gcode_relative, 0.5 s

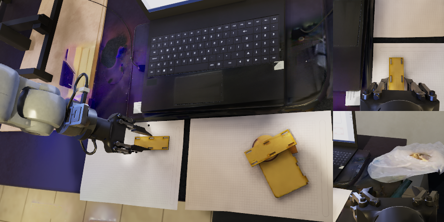R 296 -342 177, 78 20 -59, 25 -97 1, 89. L 286 257 16, 2 -31 -95, -100 -6 0, 36. Camera 150 -208 716, 26 50 -83, 15 -87 -48

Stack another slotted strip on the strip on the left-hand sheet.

T2 G91 G1 X-0.1 Y1.0 Z4.1 A0.0 B-0.1 C0.0 S45.9
